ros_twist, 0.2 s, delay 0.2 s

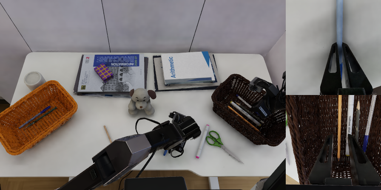R 360 -426 118, 27 25 -93, 67 -74 -1, 24. L 263 -109 18, 28 -13 -95, -44 -90 -1, 8. Camera -1 19 873, 49 -2 -87, -2 -100 2

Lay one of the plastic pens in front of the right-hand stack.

right_twist: {linear: {x: 0.000, y: 0.000, z: 0.000}, angular: {x: 0.00, y: 0.00, z: 0.00}}
right_gripper: {position: 0.024}
left_twist: {linear: {x: 0.002, y: 0.000, z: 0.004}, angular: {x: -0.01, y: -0.01, z: 0.00}}
left_gripper: {position: 0.000}
